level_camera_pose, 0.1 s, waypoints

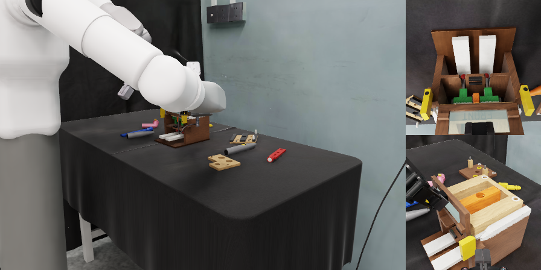R -45 230 1151, -16 31 94, 99 1 16, 0. L -120 208 1225, 37 87 34, -67 0 74, 16. Camera 360, 0 26 97, 100 1 0
R489558538484531594599501516000 L470552556537587534433500574016

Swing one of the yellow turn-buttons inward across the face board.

R489557538484531594599501516000 L471553556535586536433497574000
